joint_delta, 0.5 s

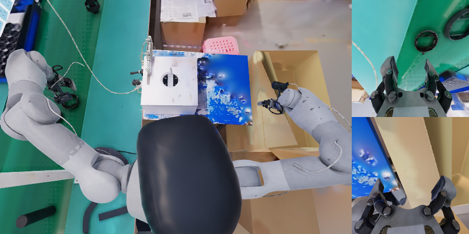R joints 74 -41 -110 -99 44 10 40, 376 -528 69, 23 -9 -97, -27 -96 3, 125. L joints 141 49 -80 -56 108 9 67, 426 587 157, 1 0 -100, -42 91 -1, 72. Camera 48 3 960, 28 0 -96, 1 -100 0

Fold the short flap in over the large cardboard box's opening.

R530484473511515475528501 L477507504495498491515508
